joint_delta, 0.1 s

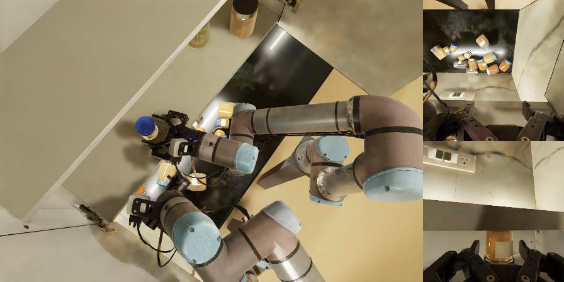R joints 118 -86 120 -203 -101 3, 513 149 658, 94 29 -17, -29 96 0, 76. L joints 71 -127 112 -103 -82 -15, 374 271 668, 51 -3 -86, 3 100 -1, 88. Camera 233 227 1420, 14 -20 -97, -81 -59 0

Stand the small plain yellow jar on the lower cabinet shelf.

R506464511525494501500
